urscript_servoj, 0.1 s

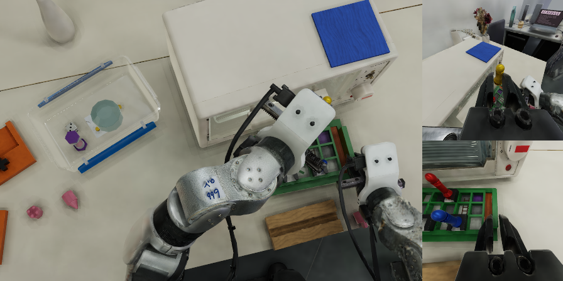R joints 6 -49 -14 -25 64 42 -15, 264 -259 28, 78 -1 -63, -1 -100 0, 9. L joints -84 -3 -20 0 -60 74 31, 311 -171 229, 54 -75 -38, -81 -58 0, 10. Camera 142 16 819, 25 -5 -97, -21 -98 0
servoj([0.1100, -0.8557, -0.2413, -0.4397, 1.1094, 0.7403, -0.2626]) # right
rq_move(228) # right
servoj([-1.4645, -0.0438, -0.3467, 0.0072, -1.0482, 1.2866, 0.5331]) # left
rq_move(223) # left

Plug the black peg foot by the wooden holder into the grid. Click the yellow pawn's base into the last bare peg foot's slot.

servoj([0.1095, -0.8521, -0.2337, -0.4420, 1.1066, 0.7366, -0.2679]) # right
rq_move(255) # right
servoj([-1.2949, 0.0123, -0.4293, -0.2012, -1.0660, 1.2851, 0.5044]) # left
rq_move(255) # left
